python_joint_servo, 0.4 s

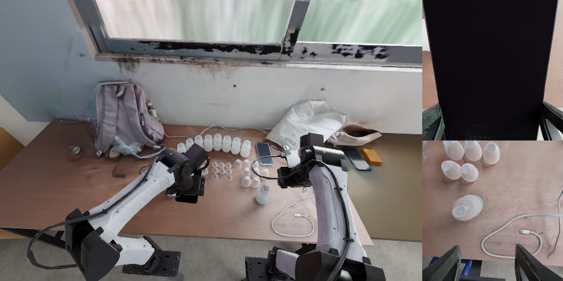R joints -11 74 79 -79 -5 -17, 251 -263 219, 28 4 -96, 12 -99 0, 53. L joints -34 78 73 -78 -6 -34, 214 108 178, 18 2 -98, 1 -100 -2, 87. Camera -87 -3 799, 67 4 -74, 6 -100 0
right.servo_j([-0.194, 1.298, 1.381, -1.381, -0.092, -0.303])
right.gripper.move(0.053)
left.servo_j([-0.593, 1.358, 1.280, -1.356, -0.113, -0.590])
left.gripper.move(0.087)

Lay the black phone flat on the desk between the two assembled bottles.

right.gripper.move(0.054)
left.servo_j([-0.765, 1.393, 1.188, -1.218, -0.172, -0.786])
left.gripper.move(0.047)
